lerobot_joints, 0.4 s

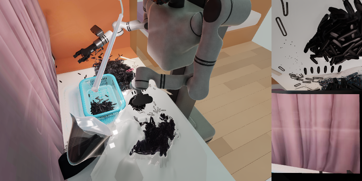R joints -12 118 -70 -72 -76 -46 80, 417 -338 132, 92 23 -30, 24 -97 0, 62. L joints -9 -128 117 85 131 74 -286, 171 -63 29, -12 -63 -76, 98 -18 0, 12. Camera 432 568 707, -29 -63 -72, -91 41 1
{"right_j1.pos": -12.3, "right_j2.pos": 118.1, "right_j3.pos": -70.3, "right_j4.pos": -71.8, "right_j5.pos": -75.7, "right_j6.pos": -45.6, "right_j7.pos": 80.2, "right_grip.pos": 100, "left_j1.pos": -9.5, "left_j2.pos": -127.6, "left_j3.pos": 117.4, "left_j4.pos": 84.7, "left_j5.pos": 130.9, "left_j6.pos": 73.9, "left_j7.pos": -285.6, "left_grip.pos": 20}

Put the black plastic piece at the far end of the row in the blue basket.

{"right_j1.pos": -12.3, "right_j2.pos": 118.1, "right_j3.pos": -70.3, "right_j4.pos": -71.8, "right_j5.pos": -75.7, "right_j6.pos": -45.6, "right_j7.pos": 80.2, "right_grip.pos": 100, "left_j1.pos": -10.0, "left_j2.pos": -126.4, "left_j3.pos": 118.0, "left_j4.pos": 84.7, "left_j5.pos": 130.1, "left_j6.pos": 73.0, "left_j7.pos": -285.9, "left_grip.pos": 20}
